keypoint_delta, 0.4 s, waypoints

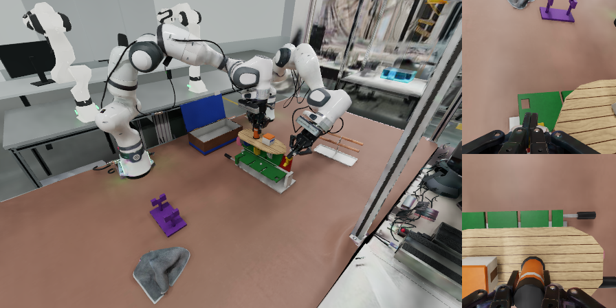R 135 531 969, 1 100 -1, -69 1 73, 31. L 276 578 808, -63 74 -24, -55 -20 81, 0. Camera 775, 0 58 82, 100 0 0

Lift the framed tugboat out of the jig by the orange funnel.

R500500500491500509509500491 L526430511502500496497498504
